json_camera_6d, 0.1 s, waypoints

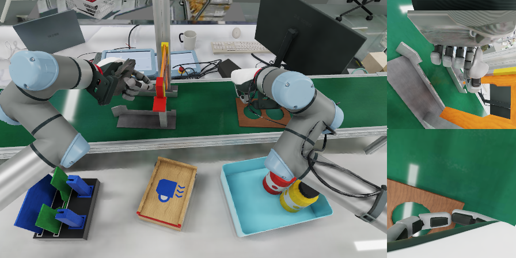R 177 -119 839, -6 55 83, -32 -80 51, 0, tips -24 112 197, -22 127 202, -33 93 138, -54 91 136, -77 93 132. L -138 -140 747, 91 26 34, -21 -44 88, 0, tips 4 121 187, 7 137 191, 21 107 130, 41 110 127, 63 116 119. Camera 825, 5 -56 -83
{"right": {"position": [0.177, -0.119, 0.839], "rotation": [-0.944, 0.241, -0.224, -0.324, -0.798, 0.509], "gripper": 0.000, "thumb": [-0.024, 0.112, 0.197], "index": [-0.022, 0.127, 0.202], "middle": [-0.033, 0.093, 0.138], "ring": [-0.054, 0.091, 0.136], "little": [-0.077, 0.093, 0.132]}, "left": {"position": [-0.138, -0.140, 0.747], "rotation": [-0.372, 0.862, 0.343, -0.206, -0.437, 0.875], "gripper": 0.000, "thumb": [0.004, 0.121, 0.187], "index": [0.007, 0.137, 0.191], "middle": [0.021, 0.107, 0.130], "ring": [0.041, 0.110, 0.127], "little": [0.063, 0.116, 0.119]}}

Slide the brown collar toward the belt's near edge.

{"right": {"position": [0.176, -0.113, 0.847], "rotation": [-0.945, 0.238, -0.224, -0.323, -0.796, 0.512], "gripper": 0.000, "thumb": [-0.024, 0.112, 0.198], "index": [-0.022, 0.127, 0.202], "middle": [-0.033, 0.093, 0.138], "ring": [-0.054, 0.091, 0.136], "little": [-0.077, 0.093, 0.132]}, "left": {"position": [-0.138, -0.140, 0.747], "rotation": [-0.378, 0.859, 0.346, -0.203, -0.441, 0.874], "gripper": 0.000, "thumb": [0.004, 0.120, 0.188], "index": [0.007, 0.135, 0.190], "middle": [0.021, 0.107, 0.130], "ring": [0.041, 0.110, 0.127], "little": [0.063, 0.116, 0.119]}}
